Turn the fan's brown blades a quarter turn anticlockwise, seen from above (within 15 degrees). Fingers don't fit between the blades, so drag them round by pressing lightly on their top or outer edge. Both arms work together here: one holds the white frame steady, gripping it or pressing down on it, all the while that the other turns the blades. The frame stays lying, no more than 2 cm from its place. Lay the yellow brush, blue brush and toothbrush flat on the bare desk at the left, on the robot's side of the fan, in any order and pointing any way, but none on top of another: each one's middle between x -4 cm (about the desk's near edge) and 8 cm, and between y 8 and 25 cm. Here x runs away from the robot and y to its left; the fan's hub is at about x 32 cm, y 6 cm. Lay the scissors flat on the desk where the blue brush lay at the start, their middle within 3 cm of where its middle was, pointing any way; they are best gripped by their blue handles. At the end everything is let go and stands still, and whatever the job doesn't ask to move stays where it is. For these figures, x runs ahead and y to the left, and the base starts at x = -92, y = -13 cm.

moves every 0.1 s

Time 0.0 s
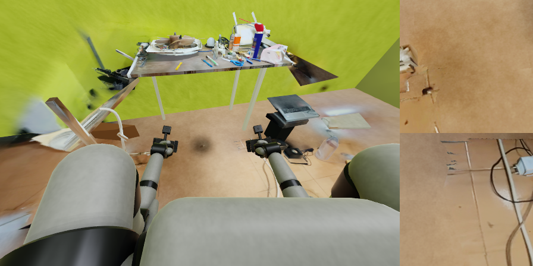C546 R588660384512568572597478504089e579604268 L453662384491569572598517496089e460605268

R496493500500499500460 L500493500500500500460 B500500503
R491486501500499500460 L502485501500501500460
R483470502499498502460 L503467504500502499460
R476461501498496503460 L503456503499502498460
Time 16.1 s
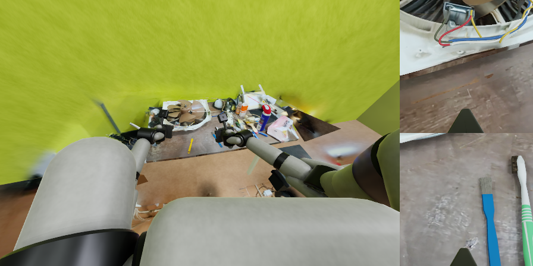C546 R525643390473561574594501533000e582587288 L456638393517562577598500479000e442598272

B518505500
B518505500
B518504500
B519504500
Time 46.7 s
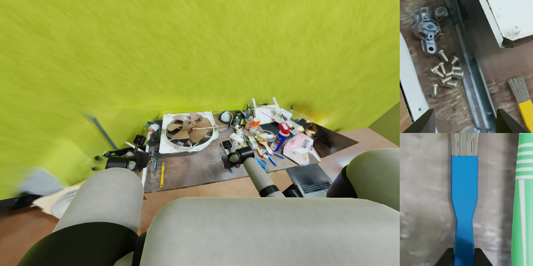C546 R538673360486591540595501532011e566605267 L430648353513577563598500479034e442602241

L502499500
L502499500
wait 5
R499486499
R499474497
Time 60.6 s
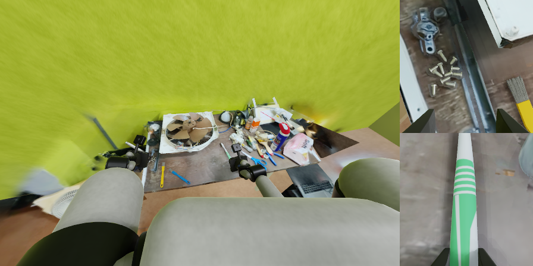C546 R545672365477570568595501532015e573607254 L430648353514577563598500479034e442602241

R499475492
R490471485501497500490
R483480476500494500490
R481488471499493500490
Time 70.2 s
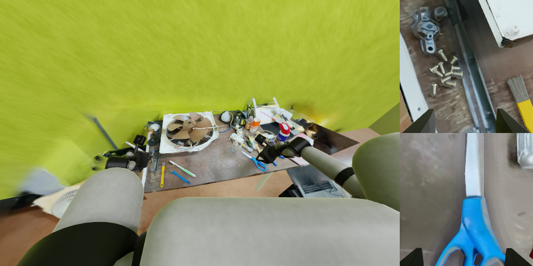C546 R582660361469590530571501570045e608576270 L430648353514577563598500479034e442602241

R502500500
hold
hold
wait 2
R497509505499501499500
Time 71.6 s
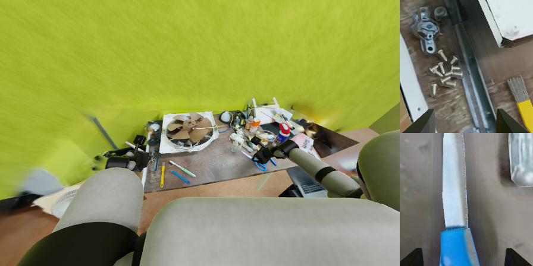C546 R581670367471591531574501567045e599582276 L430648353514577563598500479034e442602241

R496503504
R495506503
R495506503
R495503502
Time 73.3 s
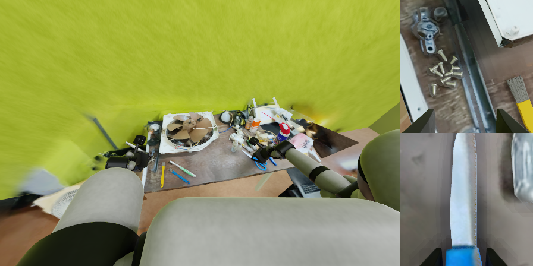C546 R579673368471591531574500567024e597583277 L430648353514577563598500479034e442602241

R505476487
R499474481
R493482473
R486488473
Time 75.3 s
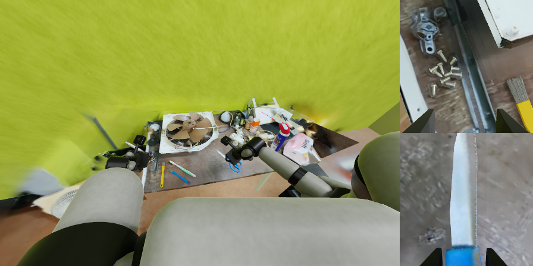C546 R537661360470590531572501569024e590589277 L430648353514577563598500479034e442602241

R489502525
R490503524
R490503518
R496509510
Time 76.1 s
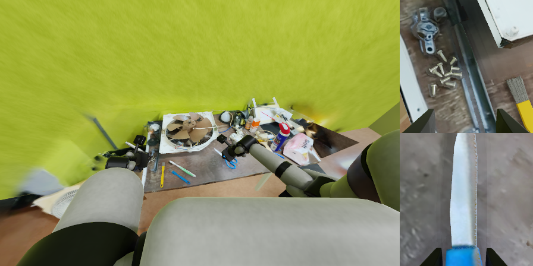C546 R534668367471591531572500569024e582589284 L430648353514577563598500479034e442602241

R500509499
R500509499
R500509500
R501508500
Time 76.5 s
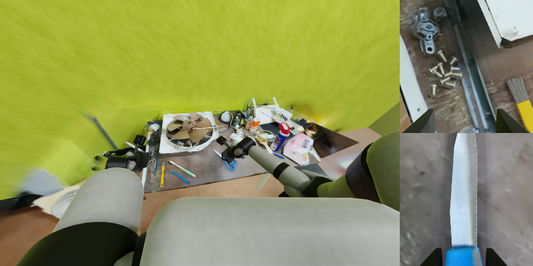C546 R534671367471591530572500569024e581590284 L430648353514577563598500479034e442602241

R501505500
R501503500500499500516
R500501500500499500516
R501500500500499500515
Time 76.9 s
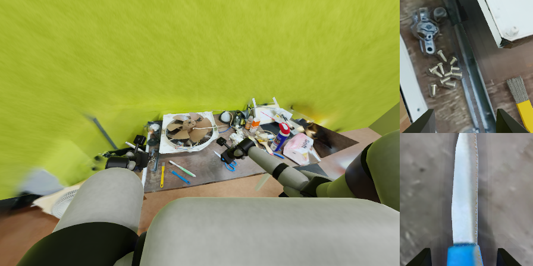C546 R534672367471591530572501569037e580590284 L430648353514577563598500479034e442602241

hold
hold
hold
hold
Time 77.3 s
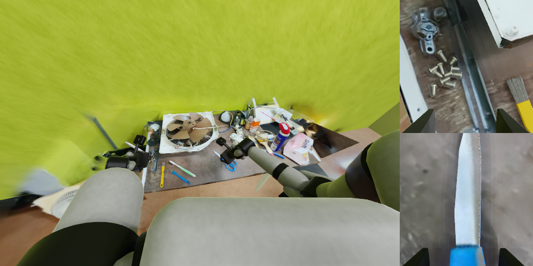C546 R534672367470591530572501570038e580590284 L430648353514577563598500479034e442602241

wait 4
R502489498
R505479495
R508465491500500500521
R511458488500500500521
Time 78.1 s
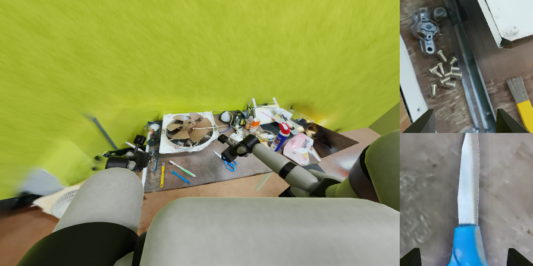C546 R535665365469590530571501570048e585589282 L430648353514577563598500479034e442602241

R514455487500501500512
R515457487
R513468489
R508478491
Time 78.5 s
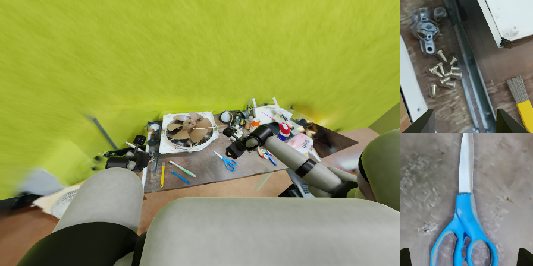C546 R540647361469590530571501570059e595584278 L430648353514577563598500479034e442602241

R504491493
R501496496
R500498497
R499498498
R499498498
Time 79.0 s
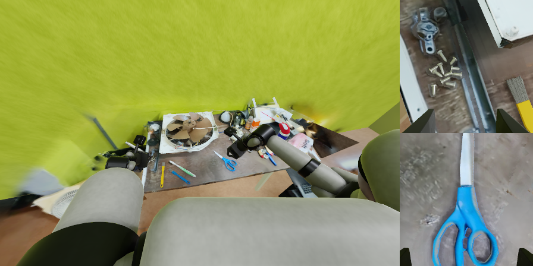C546 R541646360470590530571501570059e596584278 L430648353514577563598500479034e442602241

R499498498
R499498499
hold
hold
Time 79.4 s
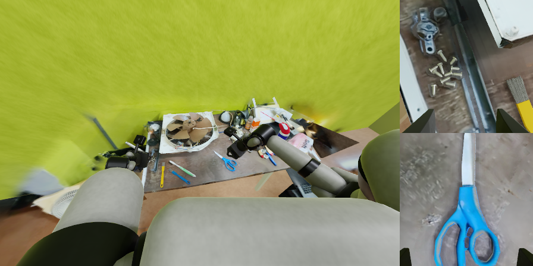C546 R540646360469590530571501570059e596584278 L430648353514577563598500479034e442602241

hold
hold
hold
hold
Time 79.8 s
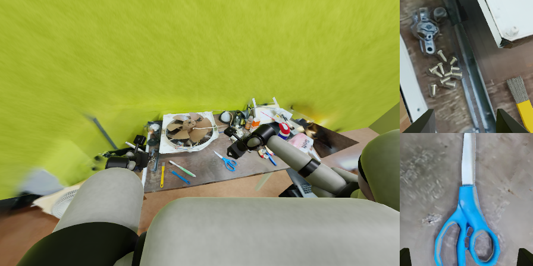C546 R540646360469590530571501570059e596584278 L430648353514577563598500479034e442602241

hold
hold
hold
hold
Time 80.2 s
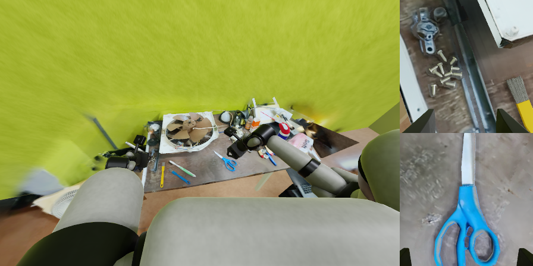C546 R540646360470590530571501570059e596584278 L430648353514577563598500479034e442602241

hold
hold
hold
hold
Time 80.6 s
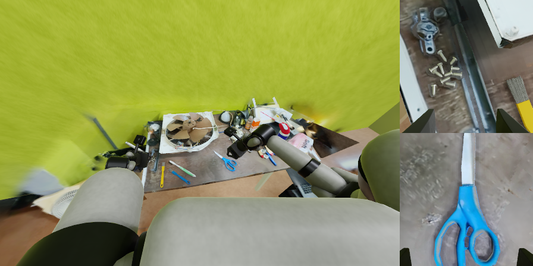C546 R540646360470590530571501570059e596584278 L430648353514577563598500479034e442602241

done
